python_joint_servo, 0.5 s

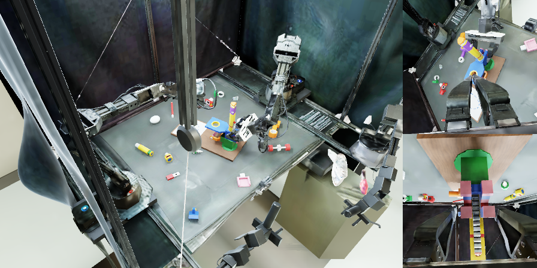R joints 30 24 8 -47 76 -57, -66 -49 102, 69 22 -69, -30 95 1, 60. L joints 6 -23 29 -31 35 76, -20 71 293, -24 -78 -59, -67 57 -48, 0. Camera -682 661 1017, 54 -46 -71, -66 -75 0
right.servo_j([0.516, 0.421, 0.142, -0.815, 1.324, -0.995])
right.gripper.move(0.060)
left.servo_j([0.100, -0.409, 0.515, -0.546, 0.604, 1.330])
left.gripper.move(0.000)

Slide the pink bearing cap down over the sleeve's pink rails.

right.servo_j([0.598, 0.387, 0.023, -0.743, 1.481, -1.023])
